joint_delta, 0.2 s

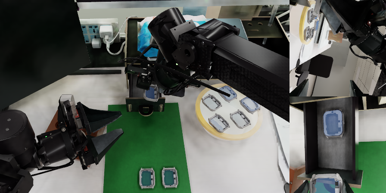R joints 31 121 110 -50 -3 39, 443 -17 136, 37 29 -88, -4 -94 -33, 37. L joints -19 85 32 44 48 -93, 317 62 182, 38 -92 -10, 22 -1 98, 48. Camera 72 19 604, 59 -3 -80, -5 -100 0

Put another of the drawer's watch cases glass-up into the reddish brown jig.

R472413360622393544489 L469515509515460489501
